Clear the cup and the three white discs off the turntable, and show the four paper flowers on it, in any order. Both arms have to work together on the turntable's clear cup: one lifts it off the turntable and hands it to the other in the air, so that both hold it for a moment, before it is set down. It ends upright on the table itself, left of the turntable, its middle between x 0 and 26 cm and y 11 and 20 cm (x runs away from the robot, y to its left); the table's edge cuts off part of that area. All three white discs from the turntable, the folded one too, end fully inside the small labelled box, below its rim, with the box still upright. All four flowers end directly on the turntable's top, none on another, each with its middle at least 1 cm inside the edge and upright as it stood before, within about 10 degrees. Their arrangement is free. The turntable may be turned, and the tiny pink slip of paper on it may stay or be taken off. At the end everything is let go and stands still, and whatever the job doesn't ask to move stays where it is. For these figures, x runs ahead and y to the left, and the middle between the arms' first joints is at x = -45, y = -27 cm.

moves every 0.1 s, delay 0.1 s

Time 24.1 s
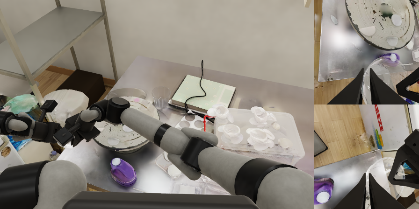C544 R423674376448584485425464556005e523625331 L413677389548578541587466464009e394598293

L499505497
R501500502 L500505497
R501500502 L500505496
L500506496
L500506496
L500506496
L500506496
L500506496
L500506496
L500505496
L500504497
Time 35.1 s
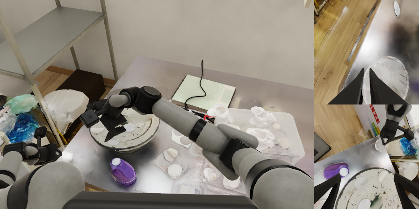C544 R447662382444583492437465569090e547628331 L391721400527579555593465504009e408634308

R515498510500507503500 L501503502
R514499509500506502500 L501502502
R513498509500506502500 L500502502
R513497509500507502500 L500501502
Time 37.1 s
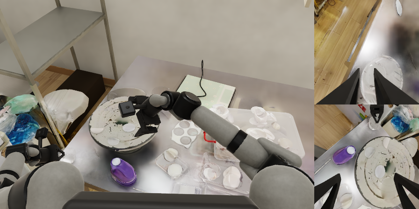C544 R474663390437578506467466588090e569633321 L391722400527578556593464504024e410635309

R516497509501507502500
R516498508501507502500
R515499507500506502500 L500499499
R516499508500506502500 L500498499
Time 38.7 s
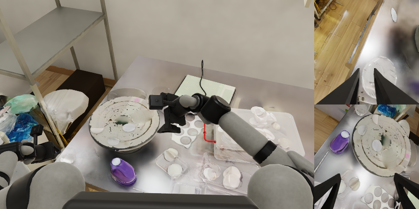C544 R497663395436574520494469595090e581635312 L389716400527577558593465503024e405632305

R515498506500506501500 L499501491
R516498506501506501500 L501501492498502501533
R516498505501506501500 L502500494498504502533
R518499506500507501500 L503499495498504502520
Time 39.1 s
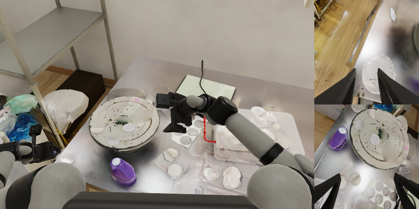C544 R503663396436573523500470595090e584635309 L389715399527577558594466502053e404631303

R517499506500507501500 L503498496498505502500
R516498506501506501500 L503497497498505501500
R516498505501506501500 L504499496498505501500
R517499505500507501500 L503495499499505502500
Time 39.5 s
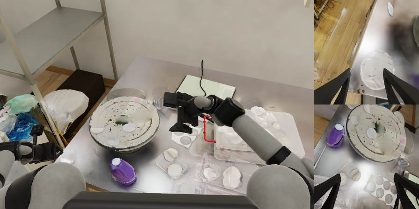C544 R508664396437573527507471595090e586635307 L390714398529579555594467497055e403630303

R517499505500507501500 L504496499499505502500
R517499505500506501500 L505496500499505502500
R516499505500506501500 L505496499499505501500
R517499505500506501500 L505497499499505501500
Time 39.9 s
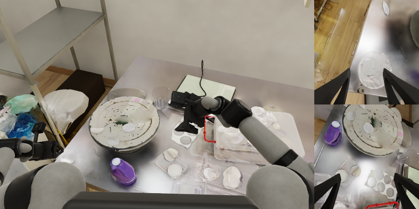C544 R514664397437572530514473595090e588636304 L391712398531579553595469491055e403628303

R517498505501506501500 L504497498499505502500
R518499505501507501500 L505497499499505502500
R517499504500507501500 L505496499499505502500
R516499504500506501500 L504496500499505502500
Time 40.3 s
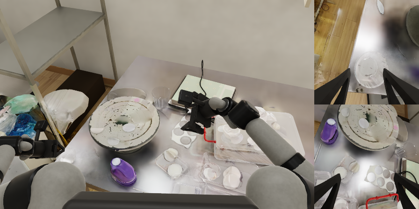C544 R520664397438571533522475594090e590636301 L392711399532580551595472485055e403627304

R517498504500506500500 L505497499499505502500
R518499504500506500500 L505497499499505502500
R518499504500506501500 L506498499499506501500
R518499504500507501500 L505497500499505501500
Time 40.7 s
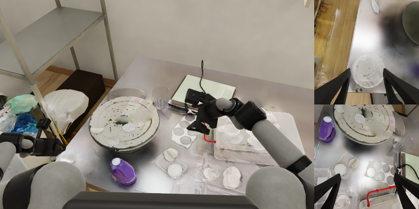C544 R526664398439571536528476593090e592636299 L394709399534581548594474478055e402625304

R516499503500507500500 L504497500499504502500
R516499503501506500500 L505498499499505502500
R517498503501506501500 L507498499499506501500
R518499503500506501500 L506497500499505502500
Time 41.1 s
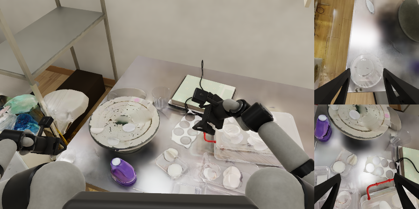C544 R532664398441570540535478591090e593637296 L395708399535582546593476472055e402624305

R517500503500506500500 L505497500500505502500
R517499503500506500500 L506497500500505502500
R517498503500506501500 L504498499499505502500
R518499503500507501500 L505497500499505502500
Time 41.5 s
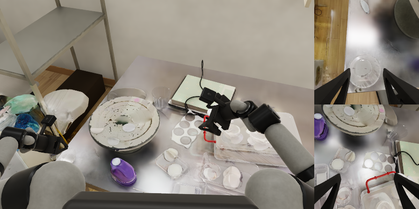C544 R537664398442570542541480589090e595637294 L397707399535583543592478467055e402623305

R518500502500507500500 L506496501499505501500
R517500502500506500500e506496494 L507497500499505501500
R516499502500506500500e506495495 L507498500500505501500
R519498503500506500500 L507499500500505502500
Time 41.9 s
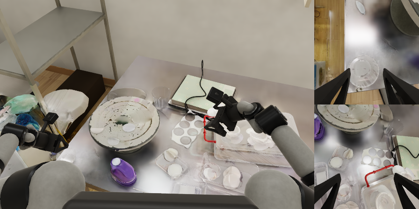C544 R543665398444570545547482586090e596637291 L398705400537583541590480461055e403622306

R520499502500506500500 L507498500499505502500
R519500502500507500500 L506497501499505502500
R518501502500507500500 L506496501500505502500
R515500501500506500500 L508498500500505501500
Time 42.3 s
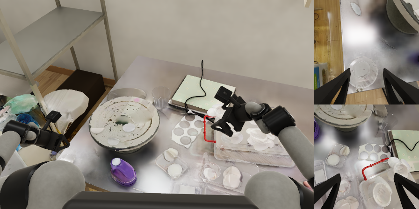C544 R549665398447569548553483583090e597637289 L400703401536585539588483456055e403621306

R517499501500506500500 L508499499499505501500
R517498501500506500500 L505498500499505502500
R518499501500506500500 L506496501500505502500
R517500501500506500500 L508498501500505501500
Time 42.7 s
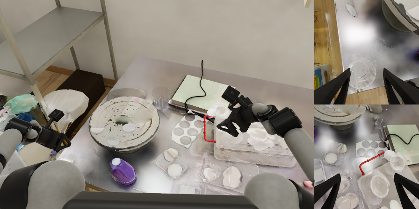C544 R555665397449569551559485580090e598638287 L401702401537585537585485450055e403620307

R517500501500506500500 L508499500499506501500
R518499501500506500500 L506498501499505502500
R519499501500506500500 L507497502500505501500
R519500500499507500500 L507498501500505501500
